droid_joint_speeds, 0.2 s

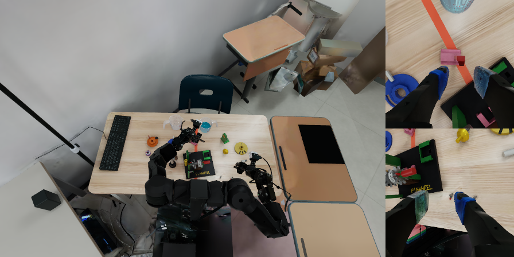R joints -47 47 31 120 79 -1 -48, 215 -236 210, 57 33 -75, -1 -91 -41, 28. L joints -54 -10 65 53 -51 9 51, 427 9 140, 44 -25 -86, -49 -87 0, 28. Camera -172 31 1268, 50 0 -87, 3 -100 2

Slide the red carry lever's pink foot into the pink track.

[0.00, 0.00, 0.00, 0.00, 0.00, 0.00, 0.00, 0.68, 0.00, 0.09, 0.00, -0.20, 0.01, -0.07, -0.10, 0.70]
